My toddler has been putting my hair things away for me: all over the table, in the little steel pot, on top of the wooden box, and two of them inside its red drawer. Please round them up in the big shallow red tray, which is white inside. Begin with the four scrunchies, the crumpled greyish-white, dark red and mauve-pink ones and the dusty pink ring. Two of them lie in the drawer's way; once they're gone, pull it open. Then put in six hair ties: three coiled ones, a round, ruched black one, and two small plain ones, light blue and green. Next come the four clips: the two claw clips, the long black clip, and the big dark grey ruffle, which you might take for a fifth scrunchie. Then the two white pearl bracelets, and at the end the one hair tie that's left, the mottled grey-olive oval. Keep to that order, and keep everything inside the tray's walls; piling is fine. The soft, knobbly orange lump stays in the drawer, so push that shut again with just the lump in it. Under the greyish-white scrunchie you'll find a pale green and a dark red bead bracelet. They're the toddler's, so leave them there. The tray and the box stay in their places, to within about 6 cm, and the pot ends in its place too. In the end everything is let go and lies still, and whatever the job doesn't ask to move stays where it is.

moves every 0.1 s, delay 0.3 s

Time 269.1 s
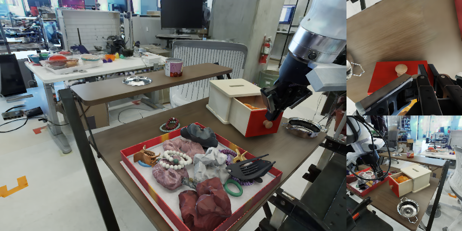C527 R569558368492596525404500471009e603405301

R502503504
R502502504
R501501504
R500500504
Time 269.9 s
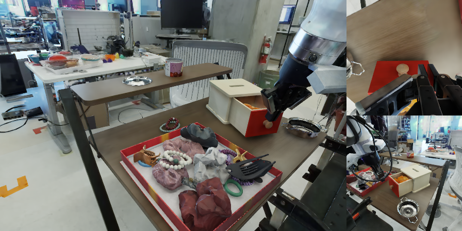C527 R570559369492596526405500469009e602406302

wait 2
R505507499
R511514498
R517523499
R520528499
R519529499
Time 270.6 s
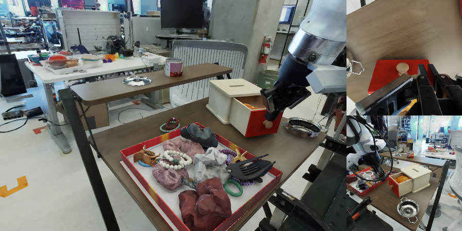C527 R570560369492596526405500470009e602407303

R517527499
R511520504
R506514509
R500507514
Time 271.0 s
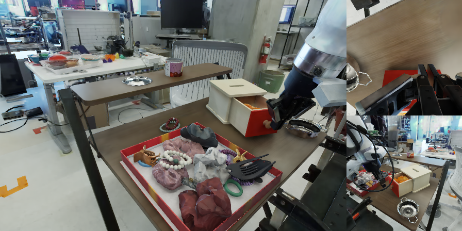C527 R576567369492596526405500470009e599411307

R496503516
R493501516
R492500515
R493501515
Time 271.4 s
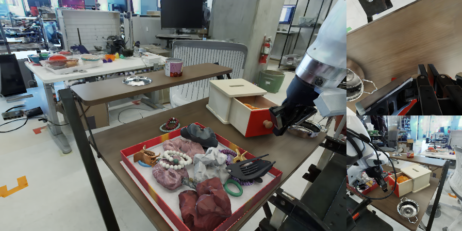C527 R578571371493596526405501470009e598415311

R493501516
R491501522
R490501527
R489501532
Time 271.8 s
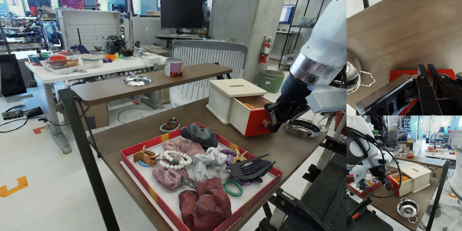C527 R577571376491596527405500470009e599416313

R488501534
R488502534
R488502534
R489502530
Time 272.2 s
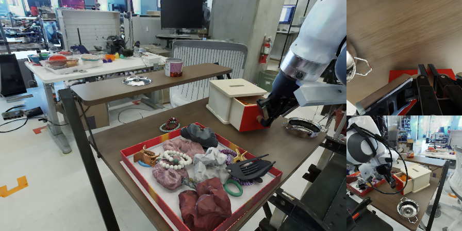C527 R574571383491596527404500471009e602417316

R490502526
R492502520
R493502515
R494502513
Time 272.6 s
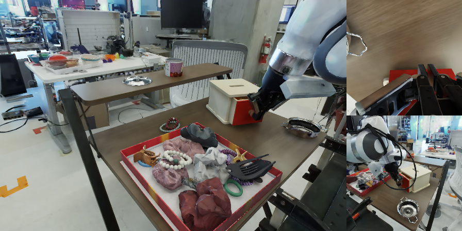C527 R571571393491596527404499471009e606420320

R494502511
R495502511
R495501510
R496501507
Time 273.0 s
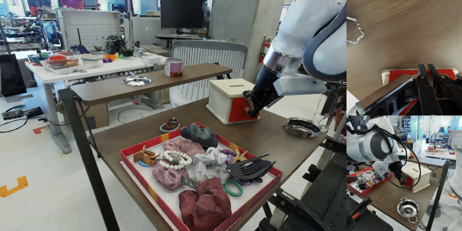C527 R570571398491596527405499470009e607422322

R497501504
R497500502
R498500501
R498499501
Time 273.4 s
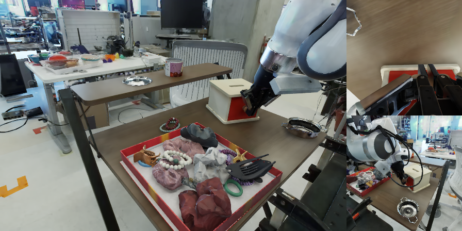C527 R569571400491596527405500470009e608423323

hold
hold
hold
hold
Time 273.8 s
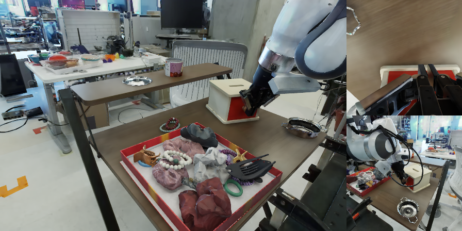C527 R569572400492596526405500470009e608423323

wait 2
R503494490500499499506
R507489479499498499506
R510468475497495498517
R512446472495492496512
R517421469493490495525
